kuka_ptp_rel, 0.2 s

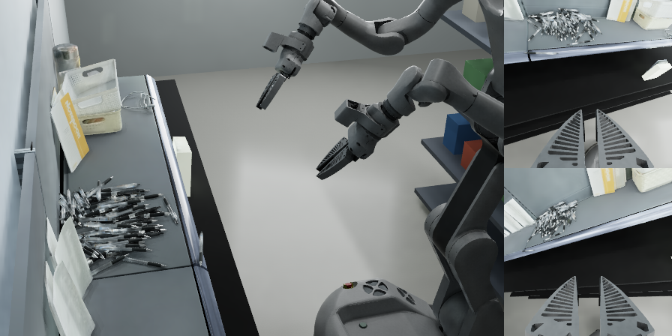R joints -49 -24 6 -102 108 -75 -62, 502 -194 142, 62 33 -71, 0 -91 -42, 40. L joints 50 47 6 -111 -98 78 39, 453 212 131, 55 -30 -78, -31 -94 14, 22. Base. Camera 1025 1706 1069, -22 -84 -50, -97 25 0

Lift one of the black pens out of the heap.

R: GRIP(39.0)
L: GRIP(22.2)
SET_base({forward 10.1, left -0.8, turn_left -0.10})
